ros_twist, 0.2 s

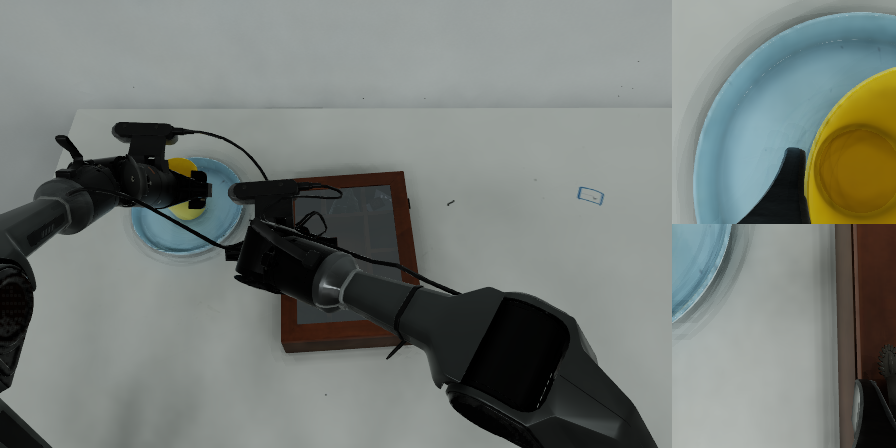R 336 103 70, 49 3 -87, 8 -100 1, 20. L 438 283 60, 51 -3 -86, -5 -100 0, 71. Camera -3 -5 740, 49 5 -87, 3 -100 -4

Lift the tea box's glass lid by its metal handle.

right_twist: {linear: {x: 0.000, y: 0.000, z: 0.000}, angular: {x: 0.00, y: 0.00, z: 0.00}}
right_gripper: {position: 0.020}
left_twist: {linear: {x: 0.000, y: 0.000, z: 0.000}, angular: {x: 0.00, y: 0.00, z: 0.00}}
left_gripper: {position: 0.066}
